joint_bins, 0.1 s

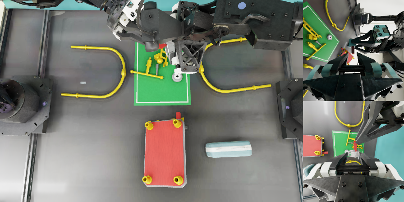R joints -13 6 7 -9 55 -14, 123 -23 199, 21 36 -91, 97 5 24, 38. L joints 39 8 23 -76 60 23, 136 30 214, -45 -79 -42, -21 -36 91, 29. Camera -134 3 680, 23 5 -97, 2 -100 -4

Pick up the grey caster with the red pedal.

128 128 128 128 128 128 0 127 129 128 127 127 128 114
